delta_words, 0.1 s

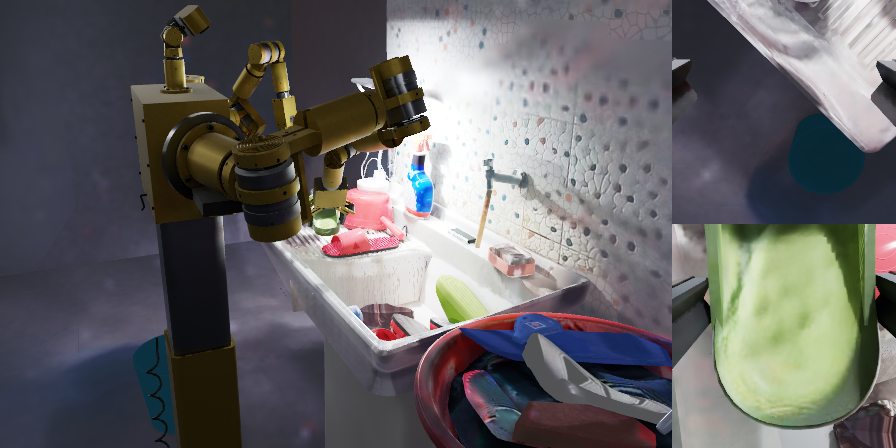R -30 590 1626, -8 72 69, 99 -2 13, 78. L -144 514 2004, 14 99 -5, -39 1 -92, 88. Camera 881, 0 34 94, 100 0 0

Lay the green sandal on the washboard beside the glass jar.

R left 36 down 6 away 54 ccw 6 tipleft 1 close 41 L right 1 up 2 near 1 tipaway 0 open 2
